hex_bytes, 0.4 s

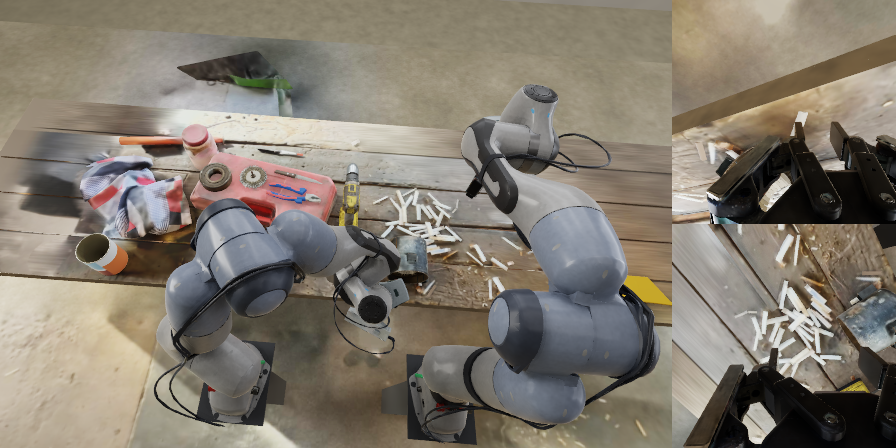R 422 861 567, -1 100 -1, -62 -1 -78, 78. L 171 1156 347, 19 90 40, -89 -1 45, 32. Camera 1200, 2 89 46, 100 -2 0

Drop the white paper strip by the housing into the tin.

8008008008008008001BD8017BB83980F79682DA2C
